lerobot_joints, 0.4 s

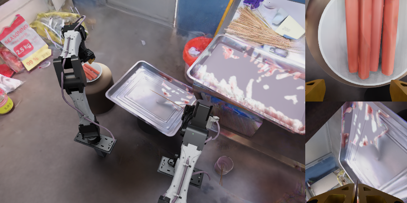R joints -1 31 47 -55 -18 90, 194 -181 444, 73 30 -61, -64 1 -77, 2. L joints 29 107 104 -81 -5 -42, 315 425 389, 4 14 -99, 95 -32 -1, 60. Camera -292 -201 1208, 52 20 -83, 35 -94 0
{"right_j1.pos": -0.9, "right_j2.pos": 31.3, "right_j3.pos": 46.6, "right_j4.pos": -55.2, "right_j5.pos": -18.1, "right_j6.pos": 89.7, "right_grip.pos": 2, "left_j1.pos": 29.2, "left_j2.pos": 107.4, "left_j3.pos": 103.5, "left_j4.pos": -80.9, "left_j5.pos": -5.4, "left_j6.pos": -42.0, "left_grip.pos": 64}

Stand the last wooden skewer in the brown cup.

{"right_j1.pos": -28.5, "right_j2.pos": 42.8, "right_j3.pos": 65.0, "right_j4.pos": -74.7, "right_j5.pos": -30.1, "right_j6.pos": 64.4, "right_grip.pos": 0, "left_j1.pos": 28.5, "left_j2.pos": 105.1, "left_j3.pos": 102.8, "left_j4.pos": -81.1, "left_j5.pos": -6.3, "left_j6.pos": -43.1, "left_grip.pos": 64}
